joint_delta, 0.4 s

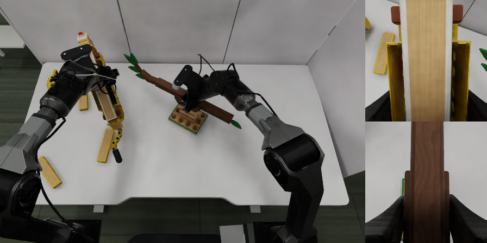R joints 27 121 -97 19 47 -44, 434 -19 150, 27 44 -86, 88 -48 3, 41. L joints -14 96 -81 20 48 -46, 438 257 231, 55 12 -83, 36 -93 11, 63. Camera 4 -2 856, 43 -1 -90, 2 -100 2

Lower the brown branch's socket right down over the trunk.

R499506509501490495459 L500500500500500500460
